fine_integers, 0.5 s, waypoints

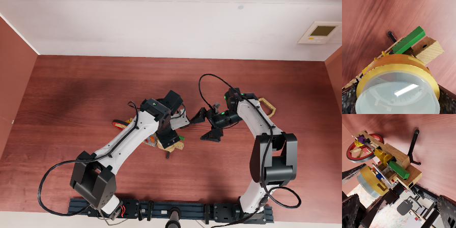R 304 -76 139, -22 82 -53, -47 -57 -68, 92. L 278 46 144, 0 -13 -99, -87 -49 6, 79. Camera 47 17 934, 38 2 -93, 4 -100 -1
30444,-7587,13867,-21399,4050,5304,9153,27829,4563,14427,26196,-15189,1001,7868

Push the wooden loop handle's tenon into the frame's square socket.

30444,-7584,13876,-21402,4039,5288,9254,27743,5065,12804,26531,-15372,26,3727
